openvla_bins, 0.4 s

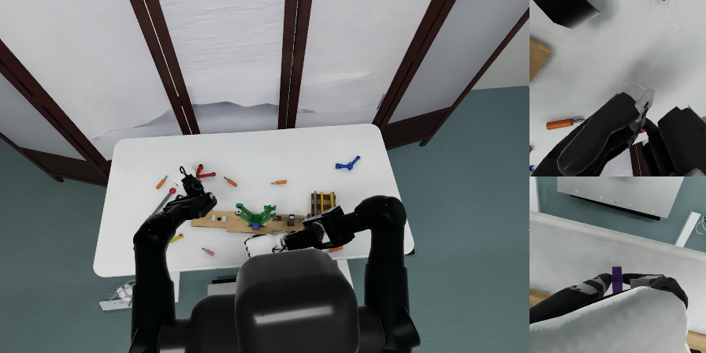R -21 272 1096, -3 38 93, -95 27 -15, 9, tips -18 144 183, -14 175 188, -25 143 149, -46 148 144, -68 151 138. L -272 2 1240, 36 1 93, -66 -70 26, 23, tips 44 119 189, 45 182 194, 49 130 149, 69 135 140, 89 138 130. Camera 1143, 0 -47 -88

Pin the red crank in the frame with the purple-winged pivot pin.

128 128 128 128 128 128 0 128 128 128 128 128 128 128 128 128 128 128 128 128 128 128 133 119 121 129 115 187 0 128 128 128 128 128 128 128 128 128 128 128 128 128 128 128
